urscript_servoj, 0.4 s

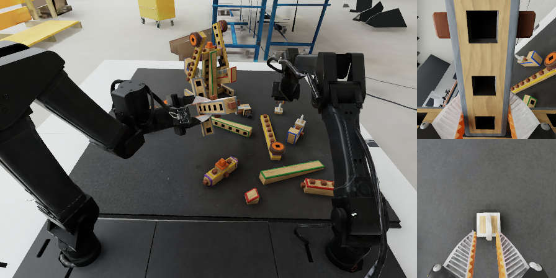R joints 5 148 128 -41 6 9, 616 -292 70, 50 -10 -86, -19 -98 0, 21. L joints -25 86 23 64 38 59, 289 23 239, 43 -91 1, -46 -23 -86, 31. Camera -218 11 557, 77 0 -64, 1 -100 1
servoj([0.0901, 2.5848, 2.2309, -0.7072, 0.1125, 0.1608]) # right
rq_move(196) # right
servoj([-0.4438, 1.4982, 0.3953, 1.1227, 0.6611, 1.0292]) # left
rq_move(167) # left

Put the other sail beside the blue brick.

servoj([0.0839, 2.6179, 2.2558, -0.6989, 0.1078, 0.1586]) # right
rq_move(199) # right
rq_move(200) # left
